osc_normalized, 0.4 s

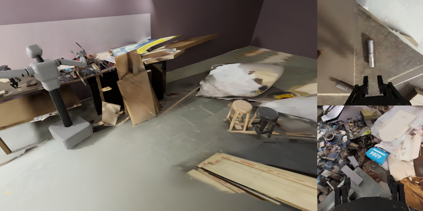R 359 -543 144, 72 40 -57, 48 -88 -1, 72. L 307 320 42, 0 1 -100, -44 90 1, 19. Camera -2399 723 1097, 49 -66 -57, -80 -60 0

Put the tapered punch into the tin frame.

[0.000, 0.000, 0.000, 0.000, 0.000, 0.000, -1.00, -0.109, -0.052, -0.102, -0.002, 0.003, -0.001, 0.45]
